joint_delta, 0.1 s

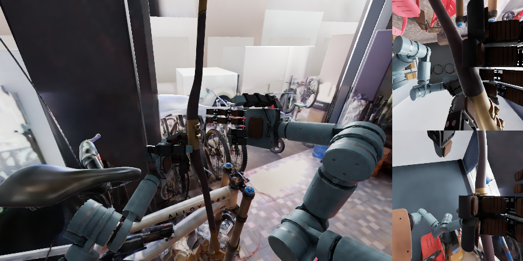R joints 159 -105 74 117 6 -109 -67, 444 -202 1537, -21 92 32, -70 -37 62, 142, tips -78 -43 123, -125 -203 92, -99 -214 90, -14 -81 61, 5 -92 53. L joints -124 -109 -55 80 27 -23 58, 474 -122 1427, -44 -88 15, 86 -46 -22, 32, tips -73 81 102, -78 128 113, -50 129 109, -12 82 60, 8 92 53. Torso joints 371. Base. Head -15 25. Camera 43 -13 1697, 87 -23 -44, -26 -96 -1

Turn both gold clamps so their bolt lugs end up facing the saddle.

R508509511509535478504503t500499500i500501501m500501501r500500501l500500500 L498504509501502485476468t500500500m500500500l500500500 B500500500 E500501
